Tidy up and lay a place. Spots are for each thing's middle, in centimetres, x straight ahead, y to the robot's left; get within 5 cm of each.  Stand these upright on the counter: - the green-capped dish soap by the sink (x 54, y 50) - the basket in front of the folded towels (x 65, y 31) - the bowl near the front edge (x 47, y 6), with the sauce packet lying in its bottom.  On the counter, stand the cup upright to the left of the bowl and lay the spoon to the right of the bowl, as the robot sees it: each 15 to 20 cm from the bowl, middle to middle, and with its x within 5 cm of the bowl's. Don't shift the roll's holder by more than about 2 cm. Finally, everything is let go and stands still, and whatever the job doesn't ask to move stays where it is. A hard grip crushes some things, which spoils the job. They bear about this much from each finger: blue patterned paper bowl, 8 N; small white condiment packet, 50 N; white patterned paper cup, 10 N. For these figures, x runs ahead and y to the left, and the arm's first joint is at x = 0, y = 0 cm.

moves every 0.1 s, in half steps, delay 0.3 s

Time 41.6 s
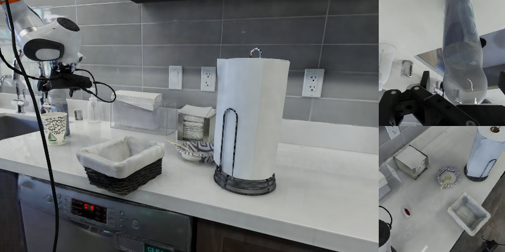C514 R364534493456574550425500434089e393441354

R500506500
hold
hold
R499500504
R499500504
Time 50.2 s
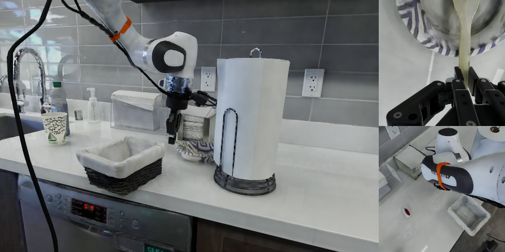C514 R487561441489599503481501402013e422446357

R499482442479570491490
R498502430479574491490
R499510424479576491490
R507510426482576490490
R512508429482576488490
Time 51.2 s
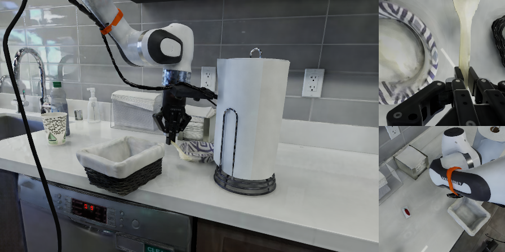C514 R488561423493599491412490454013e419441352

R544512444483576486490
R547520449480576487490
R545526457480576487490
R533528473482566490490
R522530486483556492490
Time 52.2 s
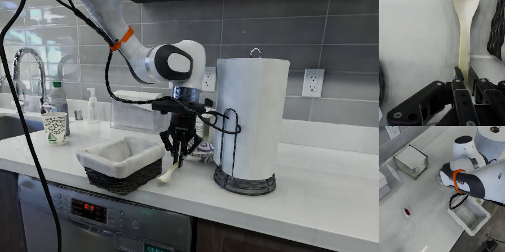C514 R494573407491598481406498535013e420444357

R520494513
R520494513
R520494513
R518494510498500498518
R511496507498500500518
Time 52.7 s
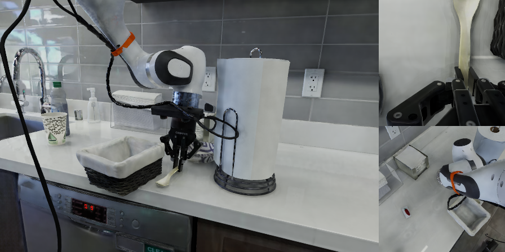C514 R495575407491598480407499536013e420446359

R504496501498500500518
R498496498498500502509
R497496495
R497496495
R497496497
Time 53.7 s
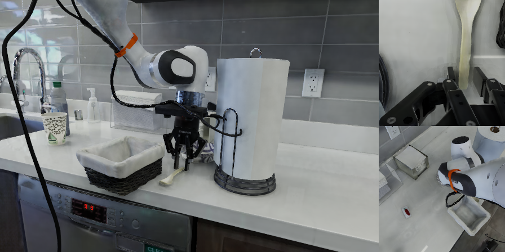C514 R497574409492597479407500537031e420447360

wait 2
R498474500
R498450500
R484442515502504498500
R473442529505510495500
R441458562508512494530
R414476589508512494530
R391494608508512494528
R380506622508514494518
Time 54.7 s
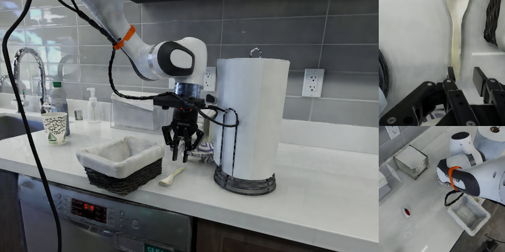C514 R494567414492598482408500540033e418445358

R384512631510516492507
R389514637512518491500
R396516638514520491500
R398520639514520491500
R400522641514520491500
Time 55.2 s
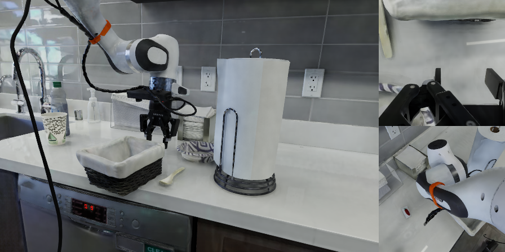C514 R471566435494599487412501547061e411445359

R401524644512518491500
R401526644512518491500
R403526646512518491500
R422526626512516492500
R438524607510514494500
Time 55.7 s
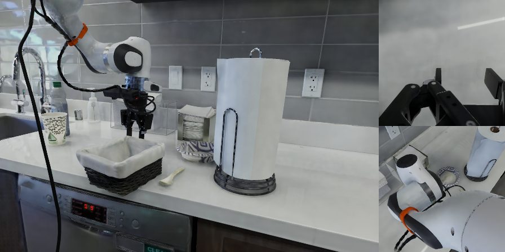C514 R449567458497600494417500556060e404449365

R471522573507510495500
R493518548505506497500
R506514528504504499500
R508510518
R509508516
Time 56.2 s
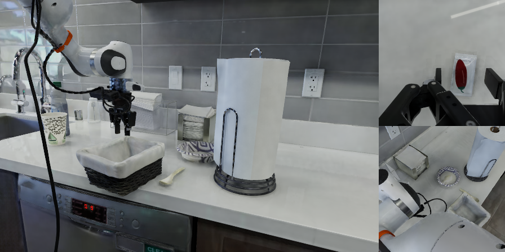C514 R436569474500600498421501562060e399455371

R507508516
R505508513
R502510511
R500508508
R499504504
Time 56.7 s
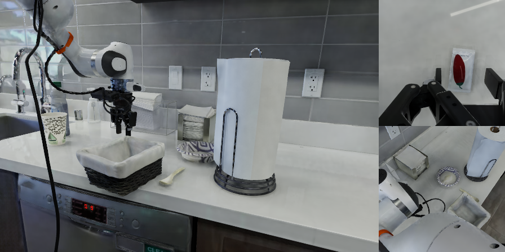C514 R437569475500600499422500563060e399456372

hold
hold
R498496498
R498496498
R498498498
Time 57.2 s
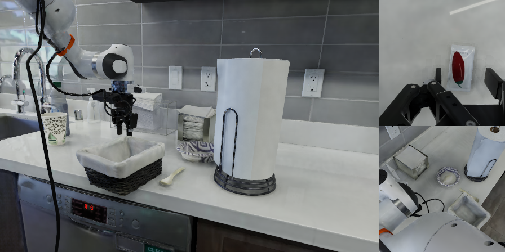C514 R437571477500600500422500563060e399457373

R498498498
R498498498
R498498498
R498498498
R498498498
R498498498
R498498498
R498498498
R498498498
R498498498
R500502500500504500500
R500506502
R501510504500508500500
R501514506500508500500
R503520505500506500500
R503526505
R505526505
R507528506
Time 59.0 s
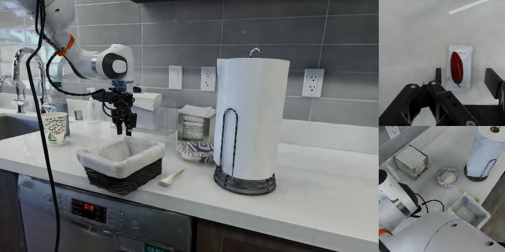C514 R437571477500600500424500566060e399457373

R507530506
R506528508
R505528507
R505526507
R505526505
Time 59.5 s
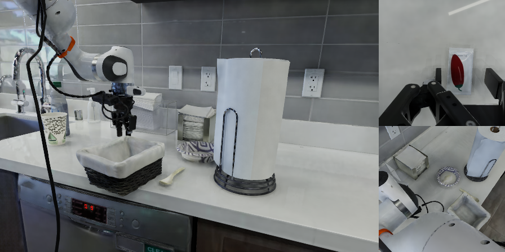C514 R437573476499600500425500566060e399458374

R507526506
R507528506
R507528506
R507530506
R507528506
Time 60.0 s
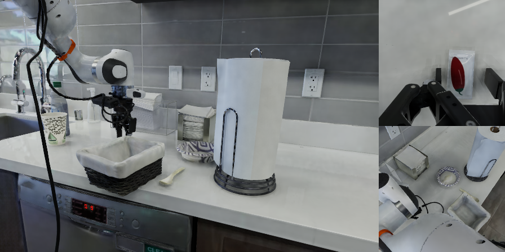C514 R436576477499600500425500566060e399459375

R500500500
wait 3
R500498500
R500494500
R500494498
R500496498
R503496497498500498460
R503498497498500498460
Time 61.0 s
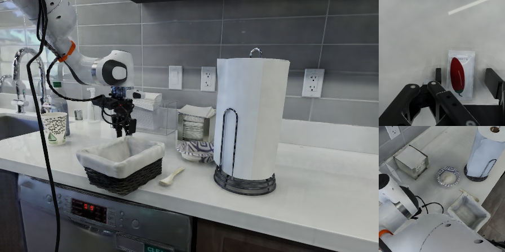C514 R436576477499600500425499566060e399460375

R503498495498500498460
R505498495498500498460
R503502495498500500464
R503502495498500500467
R503502495498500500467
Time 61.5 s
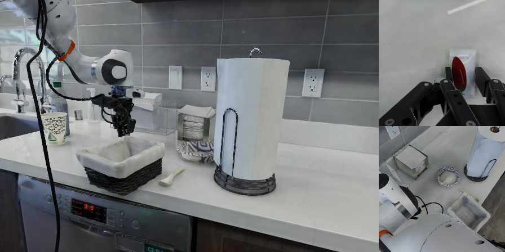C514 R436575477500600501425499566034e399459375

R503502495498500500468
R503502495
R501502496
R501502496
hold
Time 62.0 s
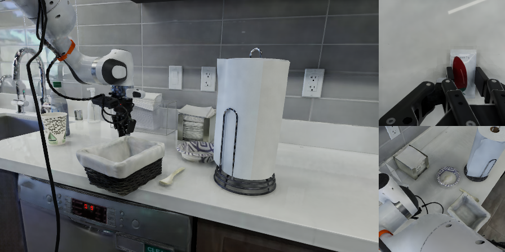C514 R436575477500600501425499566033e399459374

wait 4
R500478498
R500452498
R500426500500502500490
R501404504502506500490
R527402492502514500490
R554410478502520500490
R596434456502524500490
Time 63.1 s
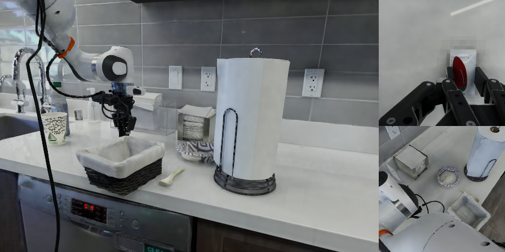C514 R437569475500600499425501567032e399457372

R625456438502524500490
R640476426503526503490
R645486421503526503490
R643488422503524503490
R640488427506522501490
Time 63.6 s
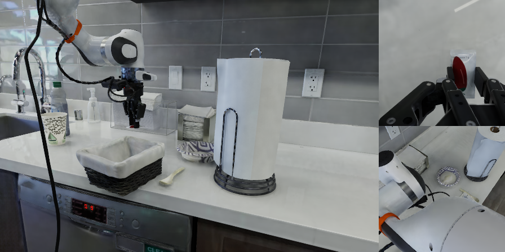C514 R455558467501600498436502577032e404451368

R639488431506520501490
R638488433508520502490
R640490436508518502490
R641492438508518502490
R631508446508520502490
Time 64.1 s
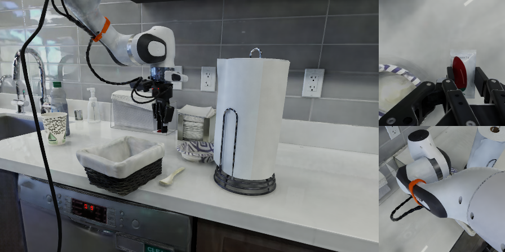C514 R484558451501600496451504587032e413449365

R623524456509520504490
R588544481508518502490
R561560504506514501490
R533566524506506499490
R520568537507502497490
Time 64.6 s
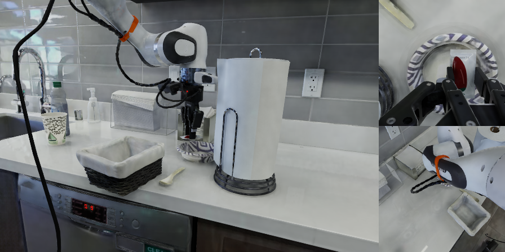C514 R507559434500600497466503594032e421451364

R515562540509498496490
R516556537509498496490
R519538533509498498490
R520522531511498498490
R520508531511498498490
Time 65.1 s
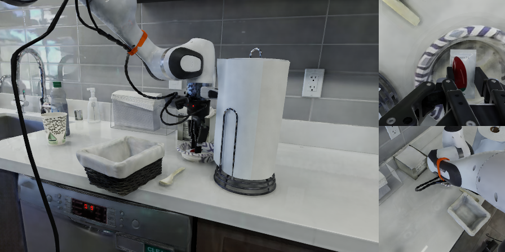C514 R509571434499600496469504595032e424455367

R520502531511498498490
R518500531511498498490
R516502530510498500490
R515504526508496500516
R512506517506498499516
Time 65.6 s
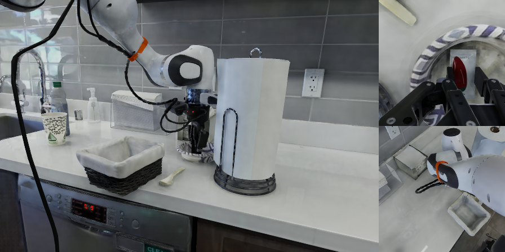C514 R509573434500600496469504595032e425457369

R508506510502498498516
R501504504500498500509
hold
hold
R498498498
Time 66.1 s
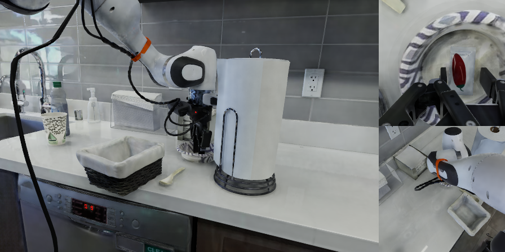C514 R512574437500600500468500595048e426458369

R499496496
R499498496
R499498496
R497498495
R497498497
R497498497
R497498497
R497498497
R497498497
R497498497
R498496498
R498496498
R498496498
R500496498
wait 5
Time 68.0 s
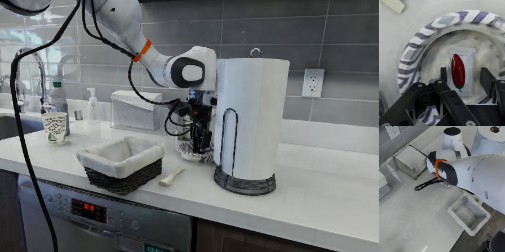C514 R511574438500600500468500595048e426458369

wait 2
R498474500
R498448500
R495426497500512498500
R489412493500524498500
R455416471498542498500
R423426450498556500500
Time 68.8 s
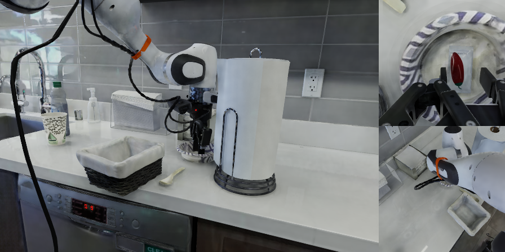C514 R511569438499600500468499595048e425456367

R388442425498562500513
R364450411498562502513
R354454405500564500511
R350456404504568499500
R351458408506570499500
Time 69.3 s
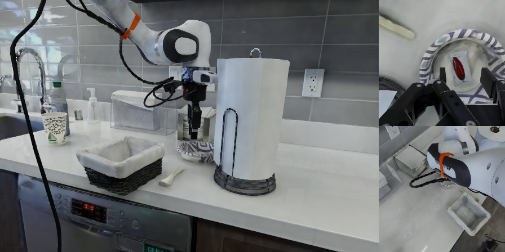C514 R501554431500600498497502600060e418445357

R352458413510570500500
R373464430512558503500
R393468447514548503500
R429478469514530503500
R458488486510518500500
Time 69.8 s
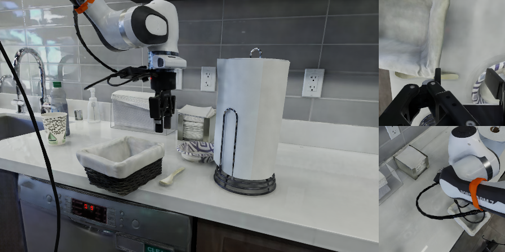C514 R478547414502600494536505593061e414432332

R478494499509512498500
R491500504505508495500
R498502508503506495500
R500502508503506495500
R503502507503506495500
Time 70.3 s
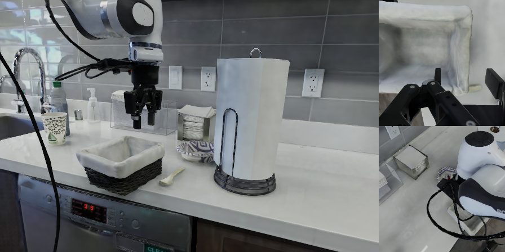C514 R469544409498600498546503589061e418429315

R503500505
hold
hold
hold
hold
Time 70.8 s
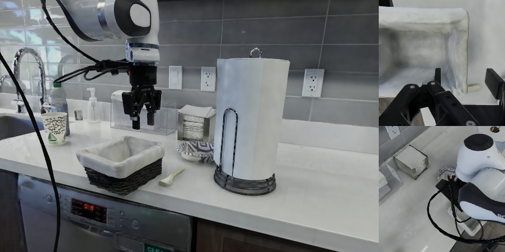C514 R469544410501600499549500587061e418429314

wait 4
R497522503
R494542509
R494568509
R495586511
R500590510
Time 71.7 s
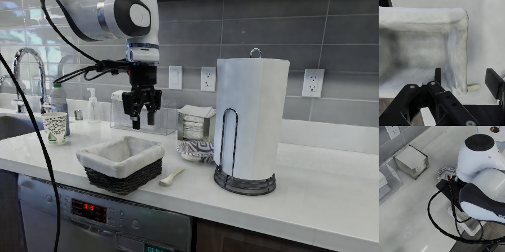C514 R469545410501600500549499587061e418429315

R506588510
R510562509
R512538509
R510518509
R508508510
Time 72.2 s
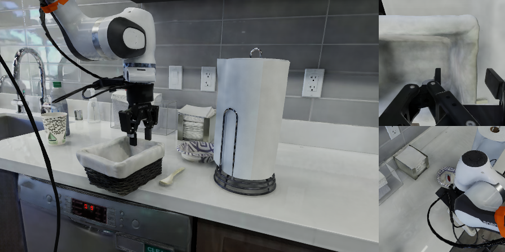C514 R467558410501600500550500586061e416429323

R508504510
R508504510
R508504508500498502460
R508502508500498500460
R507502506498498500460
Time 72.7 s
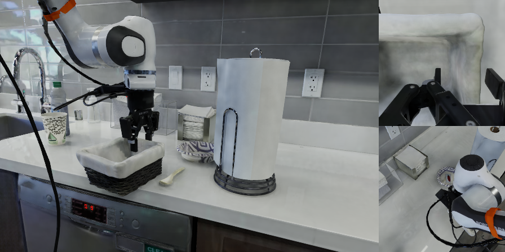C514 R467561411500600500550500587061e415430327

R503500505498498500460
R502500500498500500463
R500500498500500500473
R498500498500502502482
R497500495500502502482
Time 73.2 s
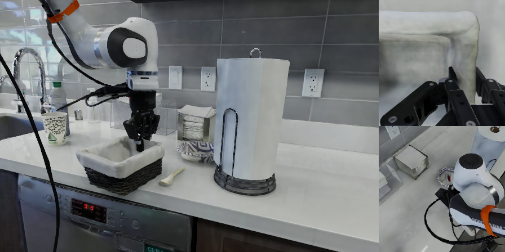C514 R469561412501600500548500587019e414430329

R497500495500500502482
R497500495
R497500495
R497500497
R497500495
R497500497
R497500497
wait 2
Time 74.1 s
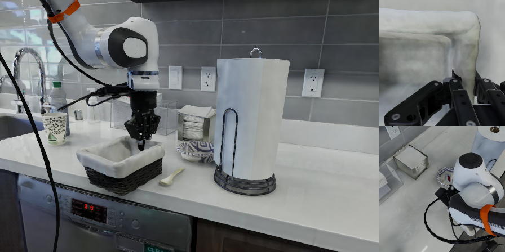C514 R469561412500600500549500587018e414430329

hold
R498474500
R498450500
R497432503500490498490
R495422511502480498490
R469428546503462497490
R445440580503446497490
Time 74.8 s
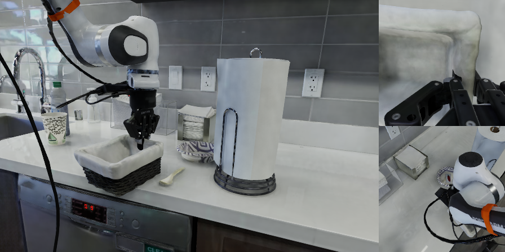C514 R468558411499600499547502588017e414430327

R421458613501438496490
R406474634499436496490
R401488645499432496490
R406498651497428493490
R409504654496426491490
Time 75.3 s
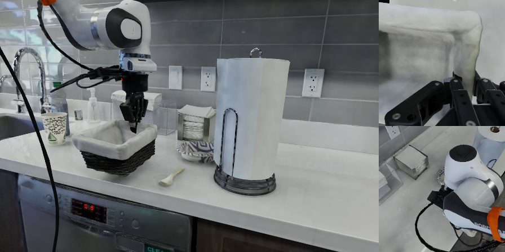C514 R456548423497600502518499598017e413430327

R411504656496424491490
R412502658497424493490
R412502658497424493490
R412500660499424494490
R412500660499424494490
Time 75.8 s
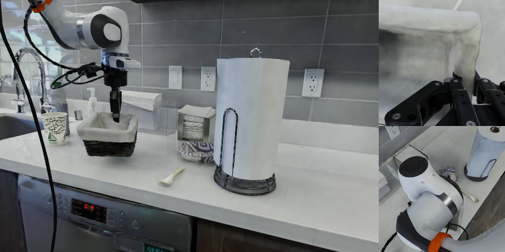C514 R435548449498600501471498596017e404435343

R411502662499426496490
R411502664499430496490
R413508663499432496490
R413514663499432496490
R437522633501438496490
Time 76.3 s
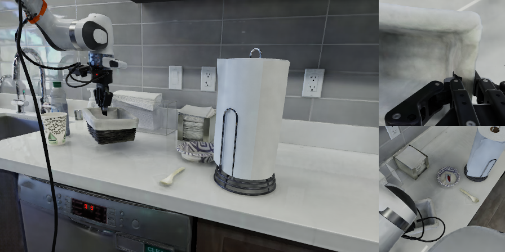C514 R416548474498600500429498571017e396446360

R460528604501442496490
R484540568501462496490
R500546545501478496490
R505546530503492497490
R505546524
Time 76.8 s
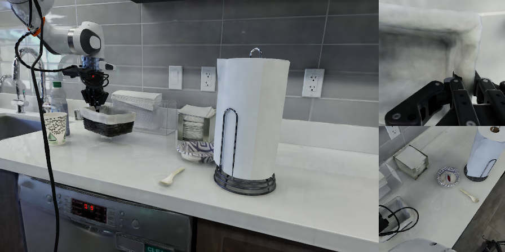C514 R402552493498600499408499539017e394460375

R501528523505498497490
R500514525507500497490
R499508522507500497490
R499508522507500497490
R499508522507500497490
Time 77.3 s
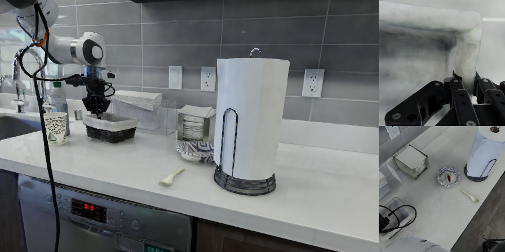C514 R403559494499600497406500535017e394465378

R499508522
R500508518504500499533
R501508513502500498533
R502508511502500498533
R503504505500500498523
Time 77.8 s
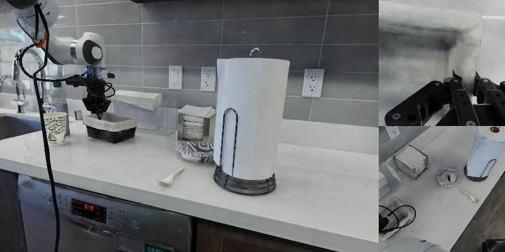C514 R403559495499600499406500535017e394466379

R504498501498500498514
R502492498
R503490497
R503494495
R502496490
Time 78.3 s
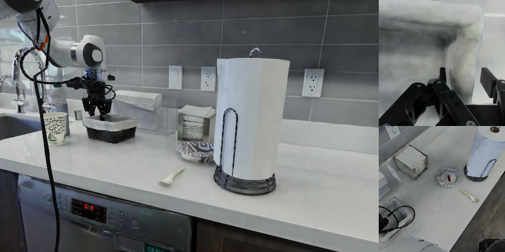C514 R403561497499600501406499535050e394467380

R502498490
R500498492
R499498494
hold
hold
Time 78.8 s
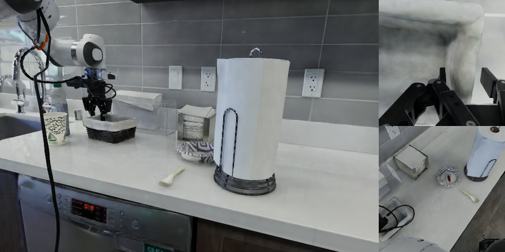C514 R403560497500600500406500534050e394467380

hold
R500468498
R498436498
R505418497502506500500
R510410492502512500500
R548430470500518500500
